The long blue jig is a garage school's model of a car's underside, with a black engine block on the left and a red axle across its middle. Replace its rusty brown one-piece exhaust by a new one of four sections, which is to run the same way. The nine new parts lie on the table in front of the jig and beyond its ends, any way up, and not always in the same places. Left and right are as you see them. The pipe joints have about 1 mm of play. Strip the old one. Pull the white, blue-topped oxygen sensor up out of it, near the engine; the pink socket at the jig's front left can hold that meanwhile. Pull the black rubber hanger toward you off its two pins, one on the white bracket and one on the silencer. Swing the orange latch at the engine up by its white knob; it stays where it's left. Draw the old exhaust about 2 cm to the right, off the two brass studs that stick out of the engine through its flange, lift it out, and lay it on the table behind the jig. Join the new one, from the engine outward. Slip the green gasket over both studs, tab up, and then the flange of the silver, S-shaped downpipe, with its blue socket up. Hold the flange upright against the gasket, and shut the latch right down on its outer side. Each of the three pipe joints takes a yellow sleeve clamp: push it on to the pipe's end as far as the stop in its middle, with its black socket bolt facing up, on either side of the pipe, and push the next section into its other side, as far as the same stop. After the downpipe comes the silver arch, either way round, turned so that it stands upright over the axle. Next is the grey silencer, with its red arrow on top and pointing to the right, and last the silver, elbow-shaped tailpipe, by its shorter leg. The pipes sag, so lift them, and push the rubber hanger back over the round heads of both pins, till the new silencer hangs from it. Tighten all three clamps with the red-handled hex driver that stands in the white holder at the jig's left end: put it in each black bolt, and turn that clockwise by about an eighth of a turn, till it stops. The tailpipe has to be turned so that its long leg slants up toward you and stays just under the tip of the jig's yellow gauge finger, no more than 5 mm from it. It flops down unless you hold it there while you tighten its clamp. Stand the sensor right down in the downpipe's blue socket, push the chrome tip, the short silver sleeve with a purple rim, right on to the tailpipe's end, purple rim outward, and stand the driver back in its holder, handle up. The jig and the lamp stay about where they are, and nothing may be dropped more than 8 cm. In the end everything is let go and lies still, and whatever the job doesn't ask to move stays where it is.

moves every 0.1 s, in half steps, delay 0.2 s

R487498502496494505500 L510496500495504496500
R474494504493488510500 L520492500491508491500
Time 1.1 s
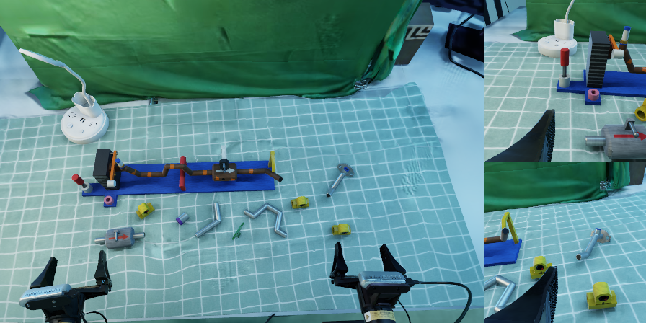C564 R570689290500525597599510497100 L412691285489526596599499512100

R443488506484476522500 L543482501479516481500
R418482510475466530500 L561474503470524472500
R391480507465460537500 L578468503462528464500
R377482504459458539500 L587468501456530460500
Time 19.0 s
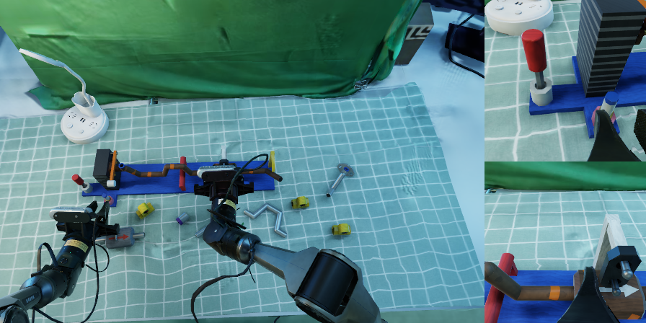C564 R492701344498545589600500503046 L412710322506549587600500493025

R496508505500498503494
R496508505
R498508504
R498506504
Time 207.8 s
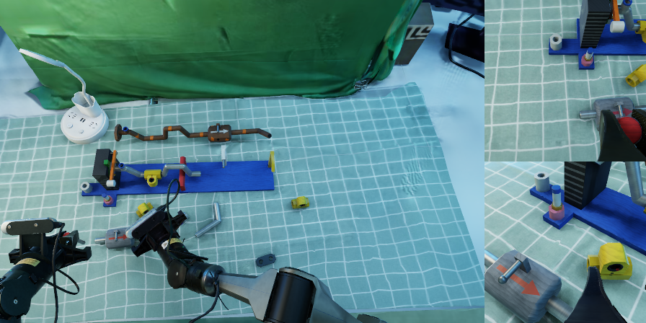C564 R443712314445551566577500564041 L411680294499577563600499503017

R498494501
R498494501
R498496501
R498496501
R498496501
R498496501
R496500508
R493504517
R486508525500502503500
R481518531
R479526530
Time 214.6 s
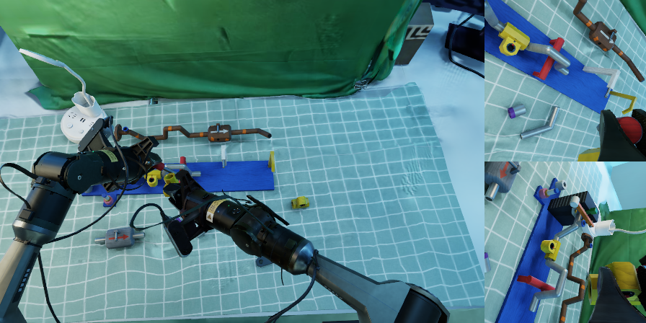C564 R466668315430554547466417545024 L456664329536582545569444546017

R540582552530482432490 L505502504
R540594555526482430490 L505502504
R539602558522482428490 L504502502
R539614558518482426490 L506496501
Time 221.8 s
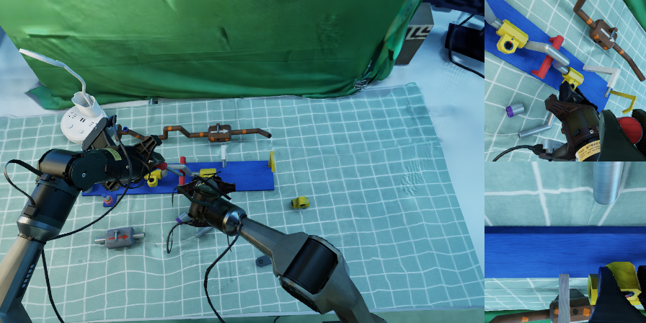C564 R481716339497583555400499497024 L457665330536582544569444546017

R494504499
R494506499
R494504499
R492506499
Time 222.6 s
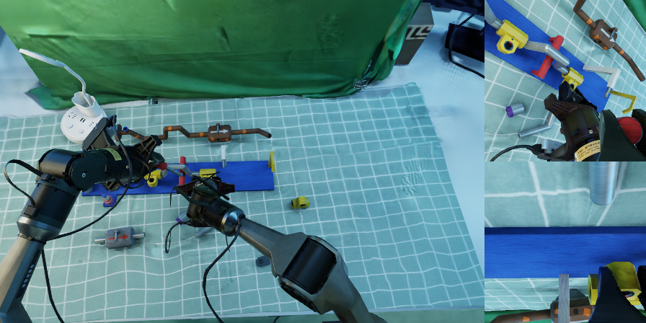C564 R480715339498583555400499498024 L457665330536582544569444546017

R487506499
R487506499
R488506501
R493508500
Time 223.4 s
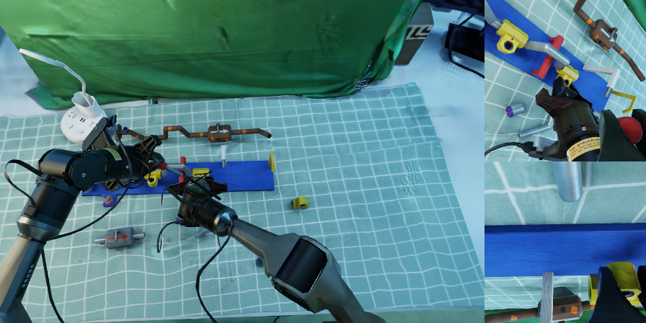C564 R476715339498583556400498499024 L457665330536582544569444546017

R499506498
R499506498
R499506498
R499506498
R499504498
hold
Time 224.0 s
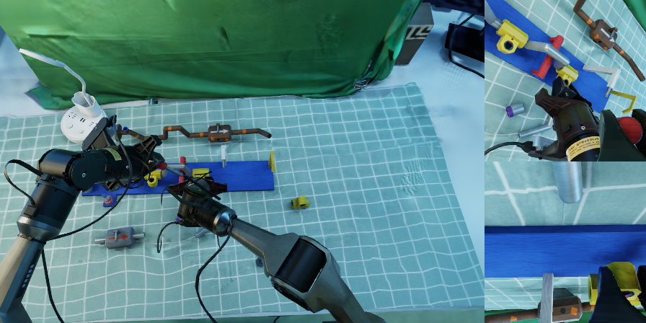C564 R476716339498583555400499498024 L457665330536582544569444546017

hold
R501500502 L481504494503504505490
R504496502 L463508490507508510490
R504496502500502500507 L422516477514518519490
R504498502 L392516469523528528490
R504496502500502500514 L370520463529532533490
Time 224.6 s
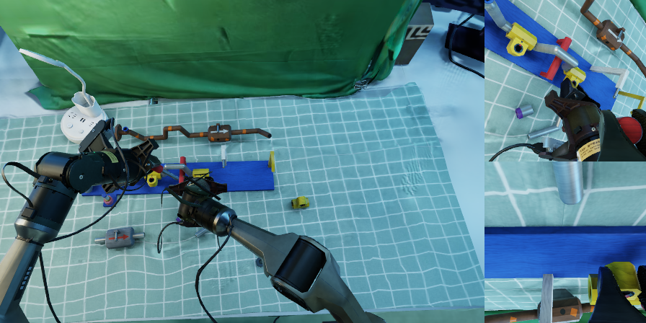C564 R476716339498583555400499498024 L451667328533583544574448543017

R504498502500502500512 L360522460531532537490
R505492497500502500507 L356522458532530541490
R507486493 L356522458531526544490
R507472483 L363520460527522545490
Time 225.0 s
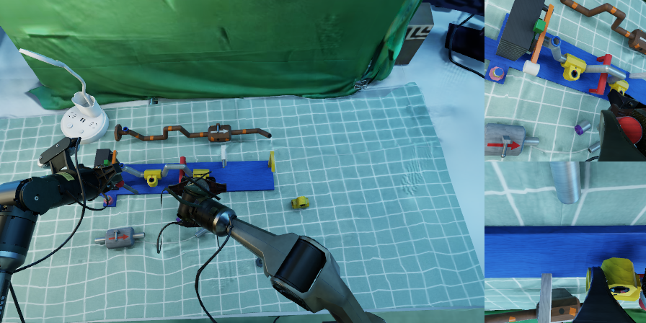C564 R476716339497583555400499498035 L427672321524583551588459524017

R507456473 L370520463524518544490
R502452464496510508500 L383516468519516540490
R495456462492516516500 L394514473517514537490
R481470460483528527500 L412510477513510532490
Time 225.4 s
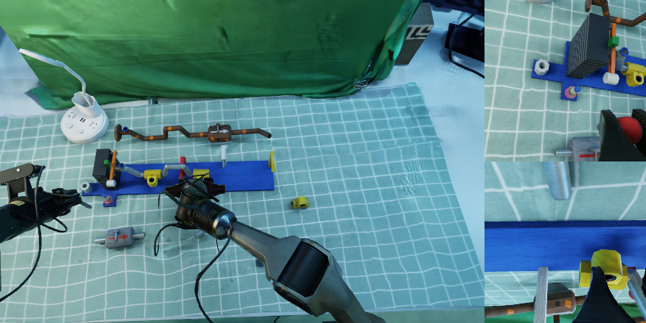C564 R474710335496583555400497497035 L404677314510581558597480511017

R469476461478538538500 L424508480510508527490
R458480459473546544500 L443504486508506521490
R454486459469548547500 L456502490507506517490
R451492459467550546500 L472502495505504511490
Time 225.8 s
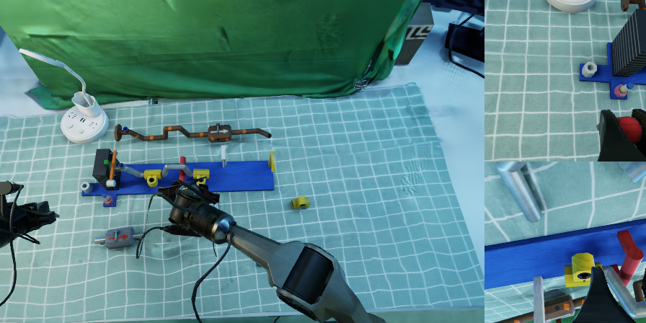C564 R468707329489587548403480514035 L390679309501579562600495505017

R450502457463550544500 L482502498505504506490
R448510459459550539508 L491502501
R447514457456550539509 L495502503
R447516457454550535511 L498502504
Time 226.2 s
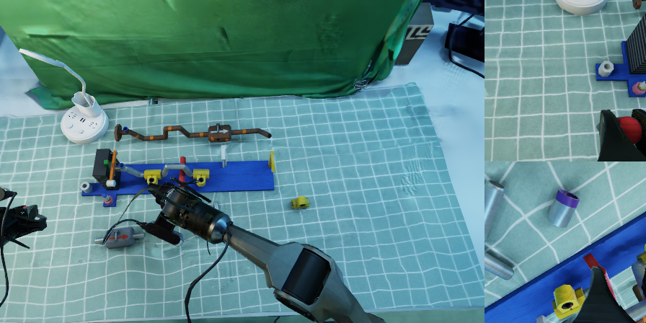C564 R459705322477590536418462543039 L386679308497577563600501503017

R447518457453550534507 L501502504
R446520455451550531510 L501502504
R446522455449550529508 L501502504
R446524455447548526510 L501502504
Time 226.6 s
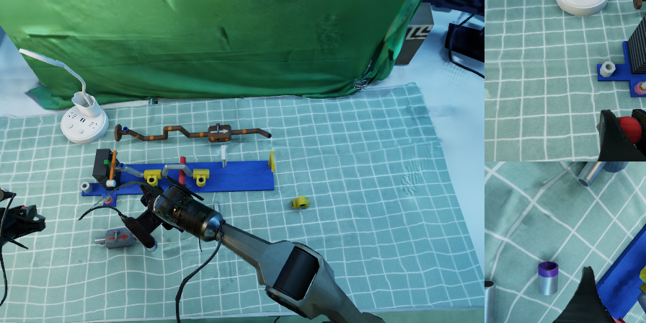C564 R449707315467592522441462571052 L386679308497577564600501503017

R444526456448548523507
R448528459448546520509
R452528461448544517507
R459524468456536514507
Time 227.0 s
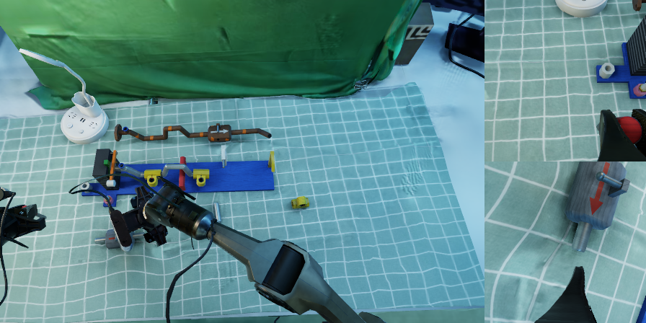C564 R439711308457590507467478592064 L386679309498577564600500503017

R467522475463530510500
R480514482475520506500
R489510488482514503500
R497504495490508500500
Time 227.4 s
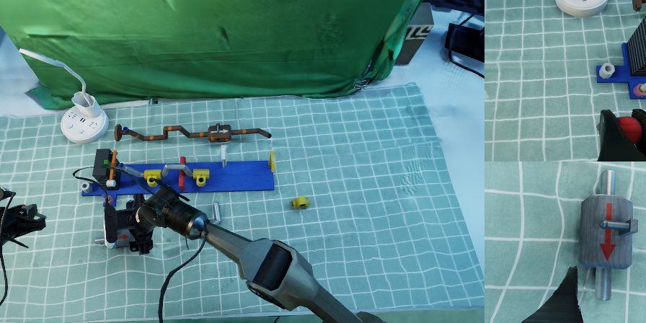C564 R433715303452587497484495599070 L386679309498577564600500503017

R499502498494506499500
hold
R504502499
R504502499
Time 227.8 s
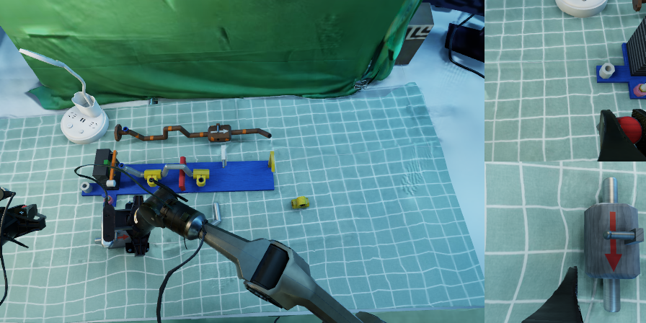C564 R432716302451587495486498599070 L386679309498577564600500503017

R506502501
R506502501
R504502502
hold
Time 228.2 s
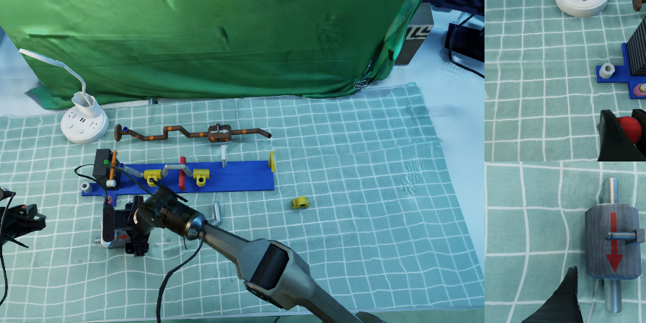C564 R432716302451587495487498599070 L386679309498577564600500503017

hold
hold
hold
R496506501
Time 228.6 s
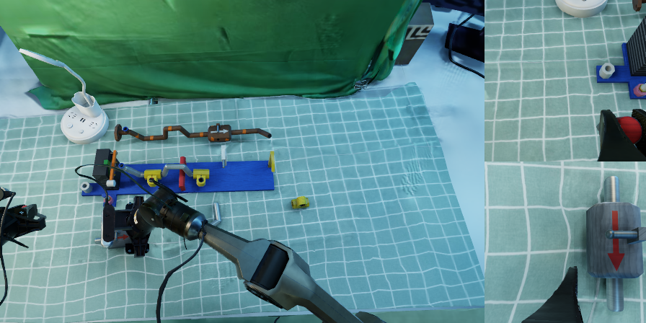C564 R432716302451587495487499599070 L386679309498577564600500503017

R491514501
R485524503500500503500
R481532504
R479530505
R476522505501502504500
R479510505502502506500
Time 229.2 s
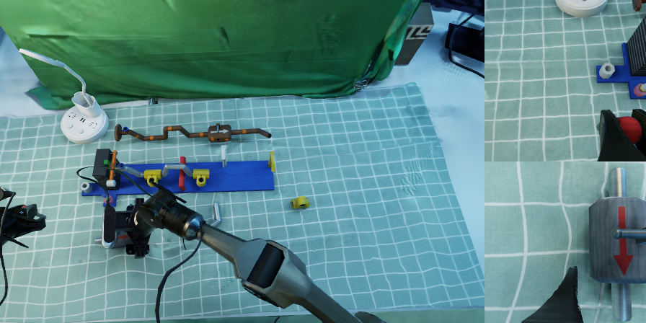C564 R431722302453588493488501599070 L386679309498577564600500503017

R481504504502502506500
R484498504502500506490
R485494503502500506490
R488494504502500506494
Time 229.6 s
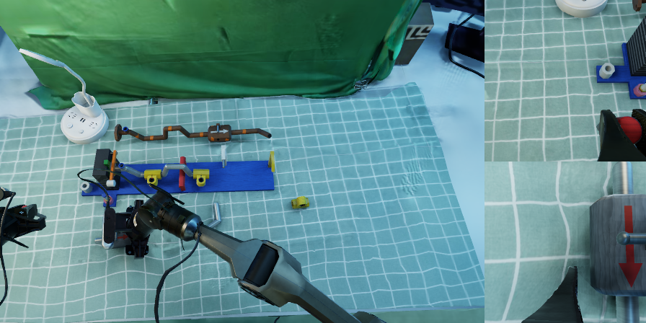C564 R430724302452588493488501599067 L386679309498577564600500503017

R491494501
R491494501
R492494503
R494496502502500503495
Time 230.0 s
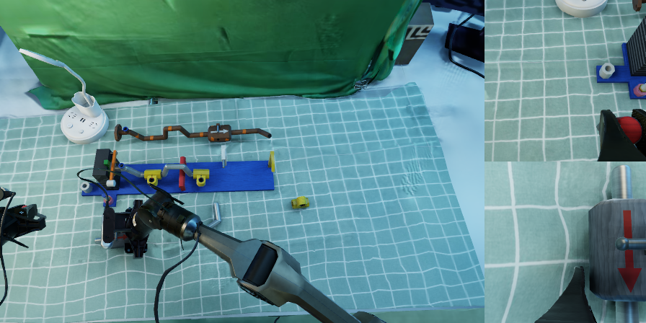C564 R429724302451587493488501599061 L386679309498577564600500503017

R496496501501500502495
hold
hold
hold
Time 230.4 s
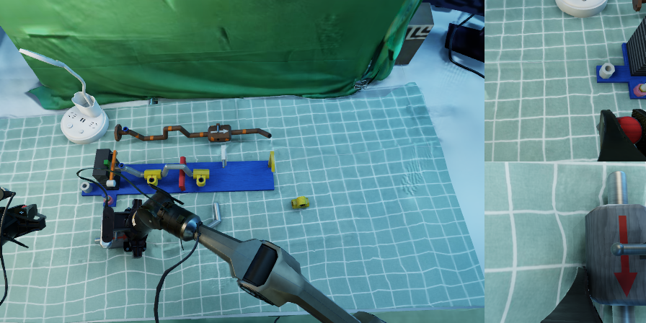C564 R428724302450587494489501599057 L386679309498577564600500503017

hold
R498500501500500500482
R500500500500500500482
R501502502500500500488
R501500502502500499488
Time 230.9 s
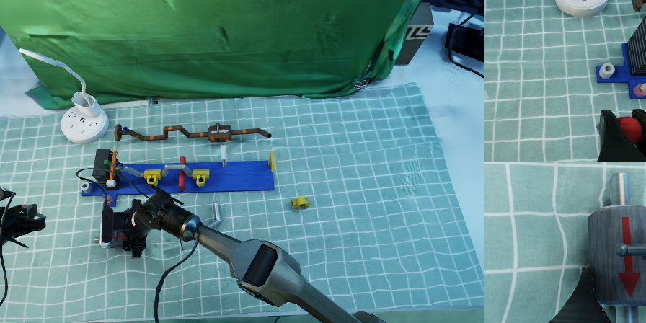C564 R428723303450586494489500599052 L386679309498577564600500503017

R500500500502500499488
R503486500
R503470500
R502456499
R502444499
R502458499
R502472499
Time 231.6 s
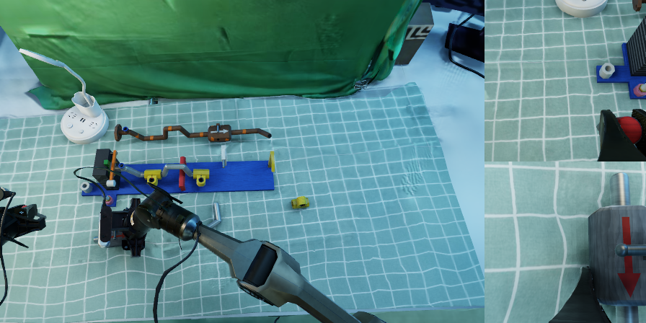C564 R428720303451587494488500599052 L386679309498577564600500503017

R503482500
R501482502
R501484502
R501484502
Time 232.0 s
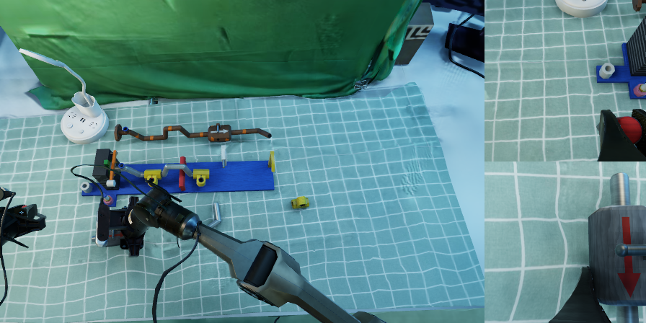C564 R428718302451587494488500599052 L386679309498577564600500503017

R501484502
R500486500
R500490500
hold
hold
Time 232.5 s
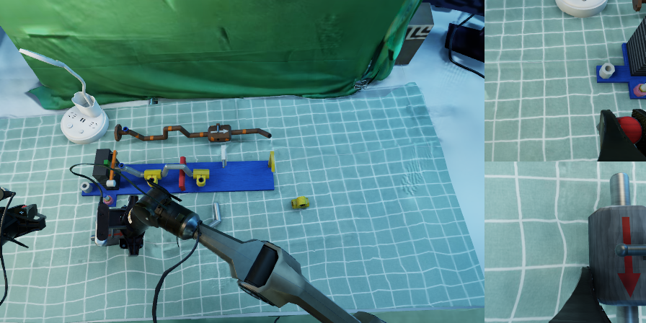C564 R428716303450587495488500599052 L386679309498577564600500503017

hold
R500504500
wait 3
R512494496499498498490 L521504505498504497490
R523484494 L540510511496508491490
R552464490498492497490 L582520522493520483490
R573444489498488497490 L615528530488528477490
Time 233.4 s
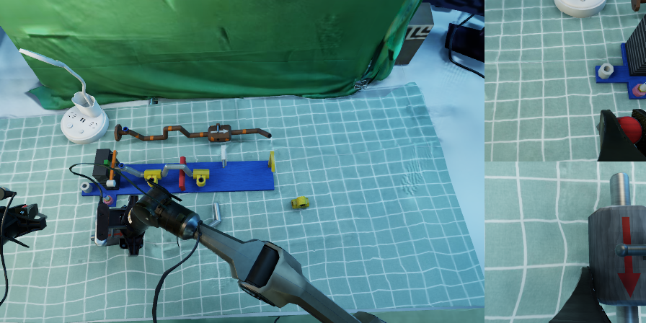C564 R430716301452588494488501599052 L388679310500577564600499501017

R599432498500486500490 L644536537485536472490
R620430510500488500490 L657538540484538467490
R636444528500492503490 L662536541484538467490
R642458543 L662530544485538466490
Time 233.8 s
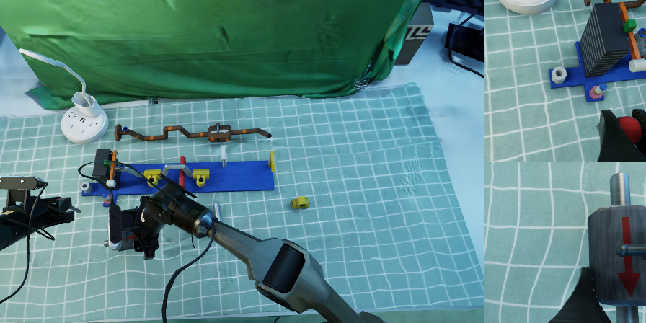C564 R445706299456589489481503598052 L409685316522580556597485483017

R643480562501502504490 L660524545487538468490
R638494576501506504490 L659522546489538468490
R630512592499510506490 L652522544489536468490
R623526599499512506490 L646520543491534470490
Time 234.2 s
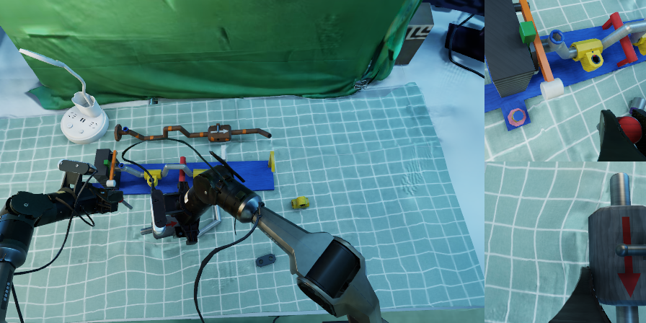C564 R469700307455589488480503598052 L435692323548578541587465465017

R612538602499514506490 L630514537491532474490
R604544600499514506490 L619510532492530476490
R588548595500512507490 L601506524495528479490
R579556589497512507490 L588504516496524481490
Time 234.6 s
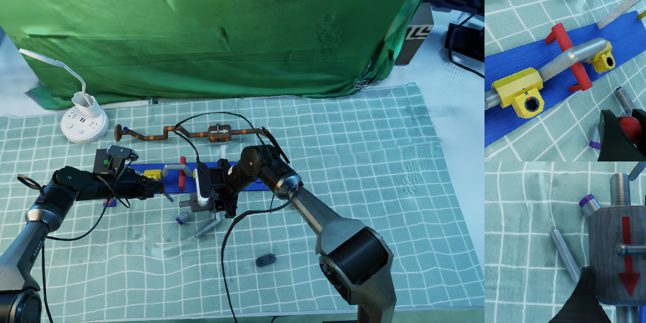C564 R488703325452587492488502599052 L457697331564572527575451455017

R562552579499510506490 L570500509497520485490
R551546574500510507490 L555496505496518488490
R536536560502506506490 L540492501499514491490
R527530552502506506490 L528490497500510493490
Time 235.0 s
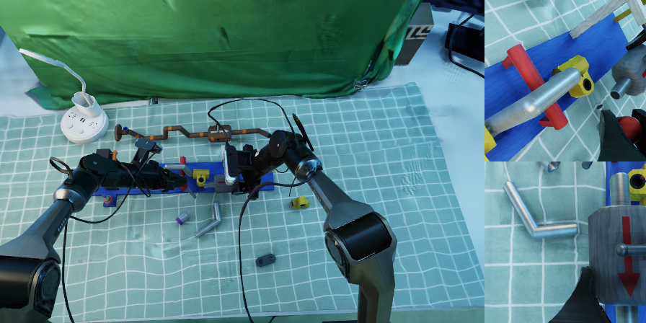C564 R500711337450586495494503600052 L468700335572567519566444450017

R516524540502504506490 L518490494501508494490
R511522532501504504490 L514490492501506494490
R498522524 L513488493500506497490
R488522518 L511488492500506497490
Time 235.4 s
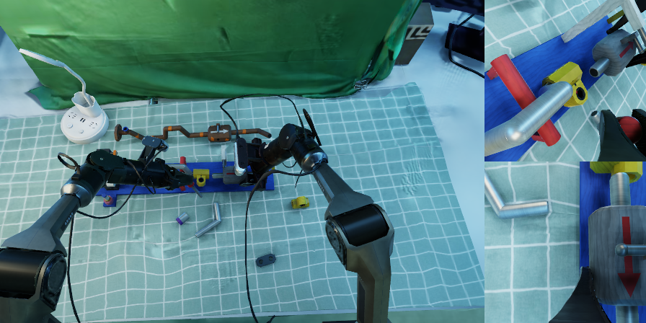C564 R504715344448586496496502600052 L470700335573566517564442449017

R485520513 L511490492500506497490
R483518507 L509490491500506497490
R487512507 L508492494
R491508504 L505494497
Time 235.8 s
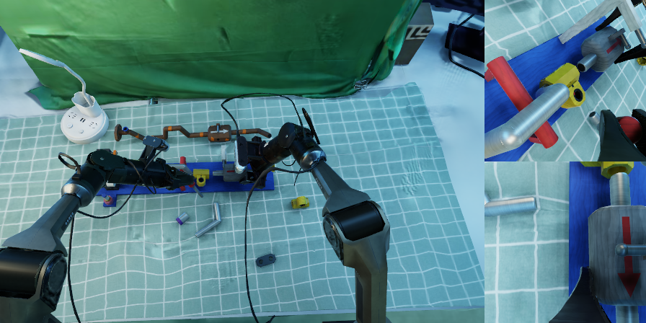C564 R503717346448586497497502600052 L471699335574566516563442449017

R494508505 L503496498
R494508505
R494506505
R495506503
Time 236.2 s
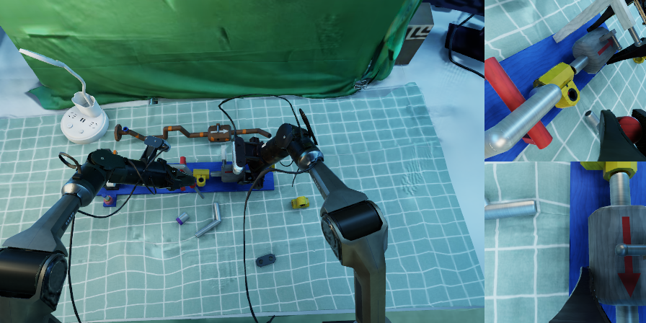C564 R502718345448585497496502600052 L472699334574565515562442448017

R498504501
hold
hold
hold
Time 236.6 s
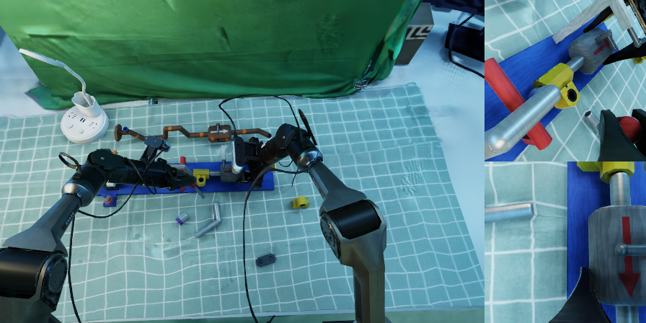C564 R501718346447585497498502600052 L472699335574565515562441447017

hold
R502504499
R500506500500502497490
R500506500
R502506499
R503506498
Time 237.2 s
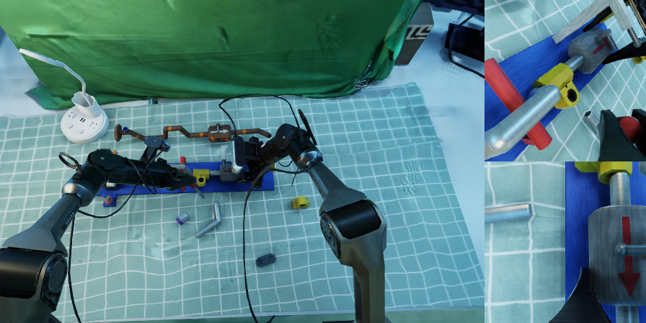C564 R501718347447585498498501600052 L472699335574565515562441447017

R504506495
R502506496
R502504496
hold
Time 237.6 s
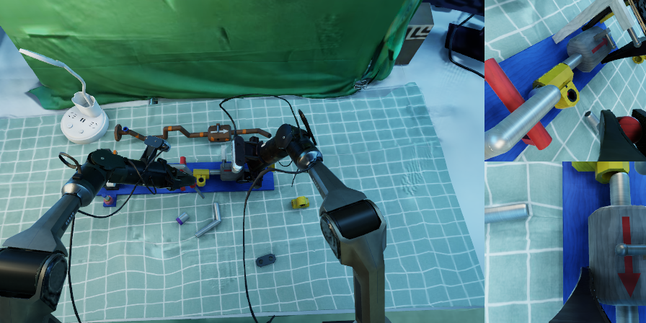C564 R502719346448585498499501600052 L472699335574565515562441447017

hold
hold
hold
hold
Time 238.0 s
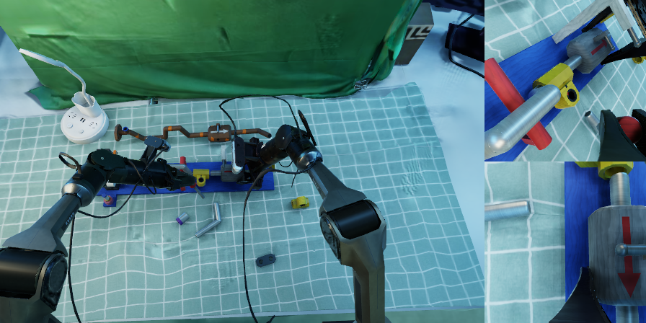C564 R502719346448585498499502600052 L472699334574565515562441447017

R499500498
R498500497
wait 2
R498494501
R497494500
R496494498
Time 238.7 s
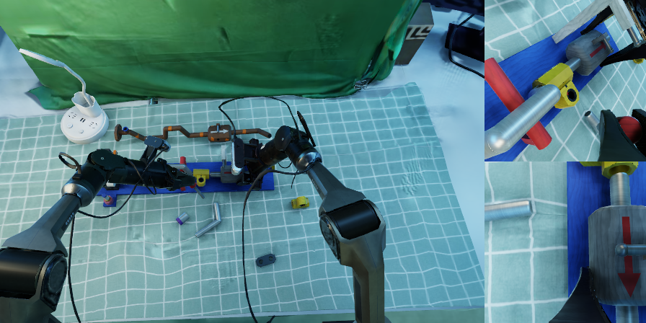C564 R501720346448586498499502600052 L472699334574565515562441447017

R493494497
R493494497
R493492497
R493492497
R494492499
R494492499
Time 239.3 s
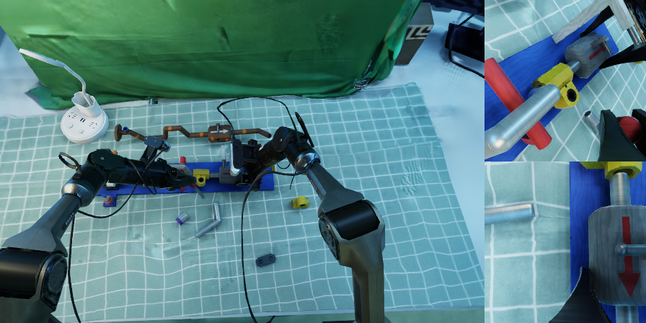C564 R501720345448586497499502600052 L472699334574565515562441447017

R494492499
R494492499
R493492500
R490492500
R490492500
R486492501
R483492500
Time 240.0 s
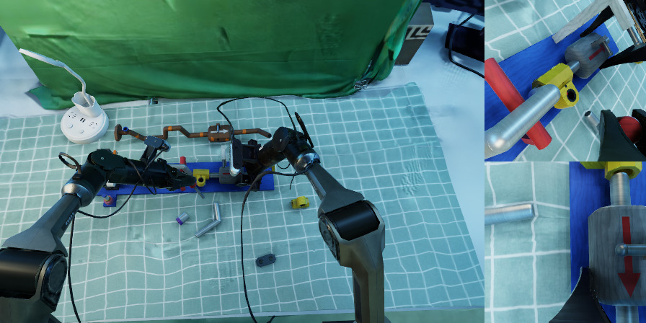C564 R501720345449586498499502600052 L472699334574565515562441447017

R477490499
R474488499
R470486499501496502490
R466484500
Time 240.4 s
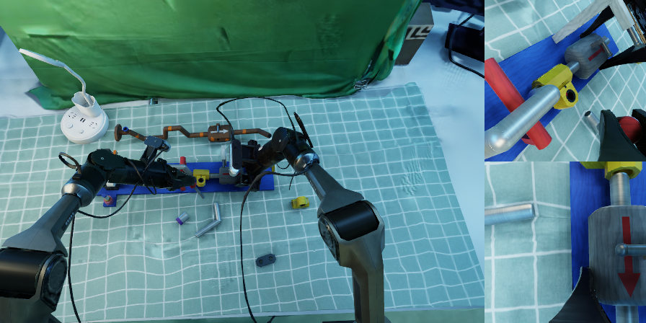C564 R501720345450587498499502600052 L472699334574565515562441447017

R463484500
R468490496
R483498497498500501490
R489500498
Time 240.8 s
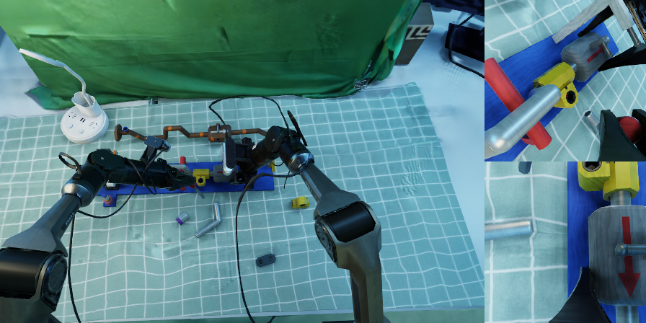C564 R496717345450586499498500600052 L472699334574565515562441447017

R493500500
R493500500
R493500500
R493500500
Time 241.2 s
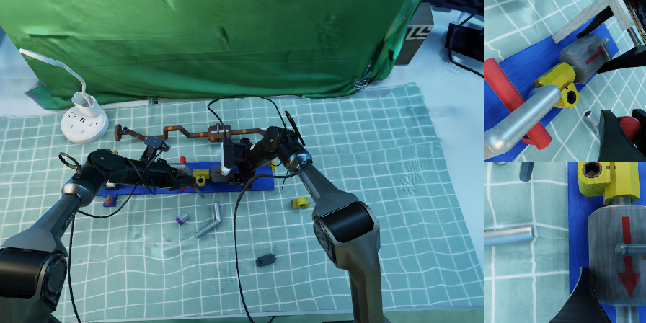C564 R496718345450587499499500600052 L472699334574565515562441447017

R494500499
R494500499
R494500499
R494500499
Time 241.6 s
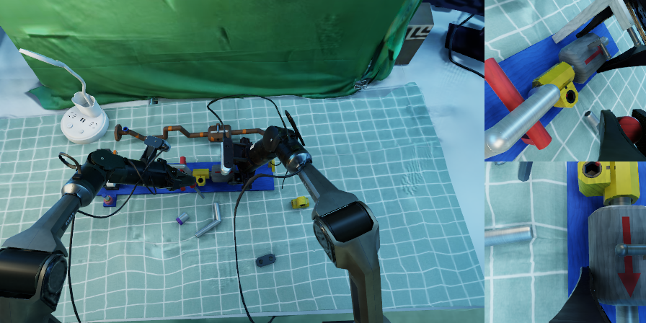C564 R496718345450587499498500600052 L472699334574565515562441447017

R496500498
R496500498
R496498498
R496498498
R496500498
R496500498
hold
R500500500
R501502502
R505502504
R506502505501502502490
R506500505503502500507
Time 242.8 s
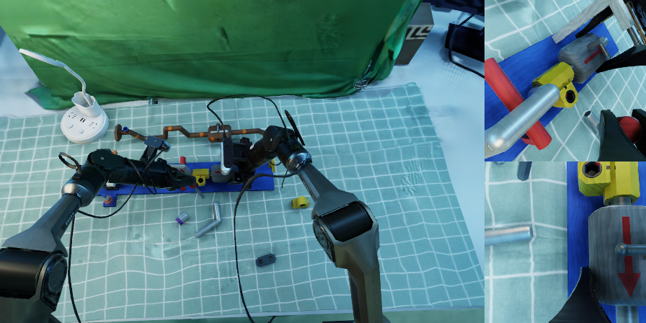C564 R496718345450586499498501600052 L472699334574565515562441447017

R506500505
R507500503
R507500503
R508500504
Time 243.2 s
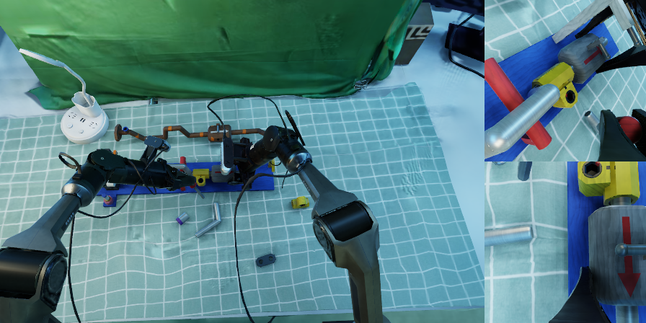C564 R496718345450586499498501600052 L472699334574565515562441447017

R506500505502500499514
R506498505502500499514
R508498504502500499509
R512500506
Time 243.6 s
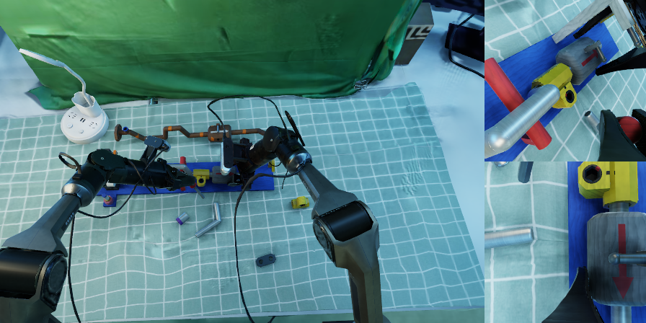C564 R494718345448586498499501600064 L472699334574565515562441447017

R512502506
R512504506
R515496504
R518490502
R524474500
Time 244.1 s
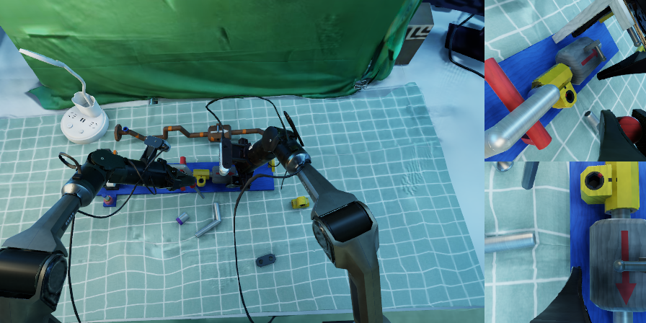C564 R494718345449586499498501600065 L472699334574565515562441447017

R532462499
R532462489498506497500
R530466476495510494500
R522480459496520491500 L501492502499498508490
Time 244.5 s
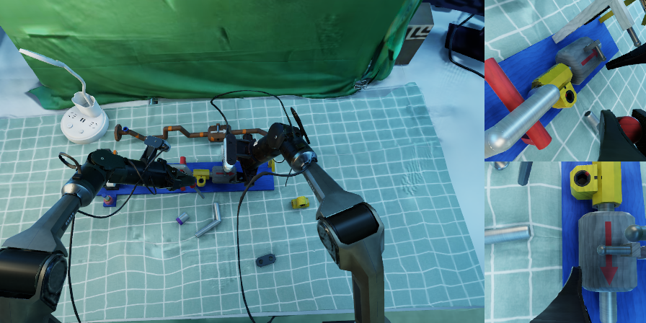C564 R498712347448586502499497600065 L472699334574565515562441447017

R519494447499530488500 L501488502496496515490
R514506443506540491500 L505476506493488535490
R509508444513546491500 L504470512493482549490
R511508450519552499500 L502468516498468558490
